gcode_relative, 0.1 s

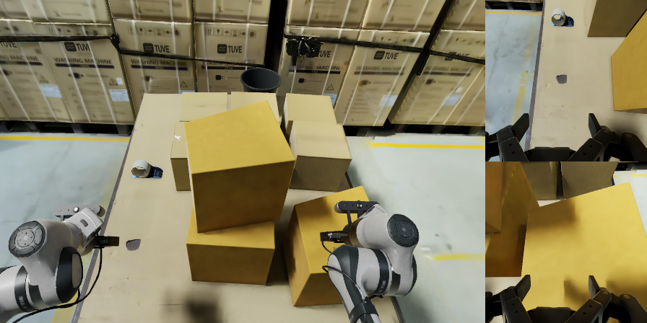R 348 -375 384, 46 1 -89, -2 -100 -3, 89. L 350 371 377, 46 -2 -89, 0 -100 2, 89. Camera -127 3 1235, 69 -7 -72, -5 -100 5

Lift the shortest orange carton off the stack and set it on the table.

T1 G91 G1 X10.7 Y5.3 Z10.1 A2.4 B0.9 C-2.0 S88.6
T2 G91 G1 X10.8 Y-10.7 Z13.4 A-3.5 B0.3 C2.4 S89.1
